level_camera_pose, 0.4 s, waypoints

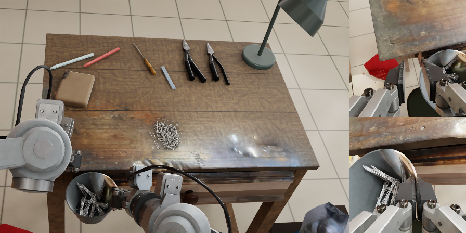R 10 884 576, -37 67 64, 93 29 24, 5. L -104 806 579, 1 86 52, 100 0 -2, 20. Camera 874, 12 73 67, 99 -16 0
R503721394463567564593529524005 L474702395501586552600500498020

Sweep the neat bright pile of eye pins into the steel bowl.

R503702396463567564593529524000 L456693390504580560600500493020
